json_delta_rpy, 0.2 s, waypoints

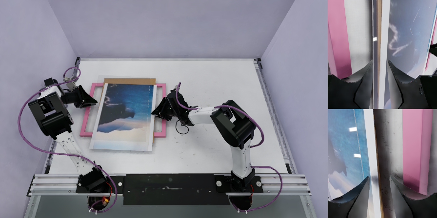R 351 66 31, 52 62 -59, -5 -67 -74, 29. L 411 396 50, 50 -65 -57, 1 -66 75, 19. Camera -156 28 934, 51 0 -86, 0 -100 0

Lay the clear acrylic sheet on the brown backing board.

{"right": {"position": {"x": -1.7, "y": -4.4, "z": -13.0}, "rotation": {"roll": -1.9, "pitch": 1.0, "yaw": -0.5}, "grip": 0.31}, "left": {"position": {"x": -0.6, "y": 0.5, "z": -2.0}, "rotation": {"roll": 0.2, "pitch": 0.4, "yaw": 0.1}, "grip": 0.16}}
